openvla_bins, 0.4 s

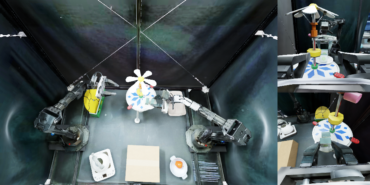R 94 65 1060, -87 5 49, 18 -89 42, 35. L -145 -19 1002, 98 14 -14, -19 88 -44, 54. Camera 1250, 1 -43 -90

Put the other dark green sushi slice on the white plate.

128 129 129 128 128 128 0 128 128 128 128 128 128 210
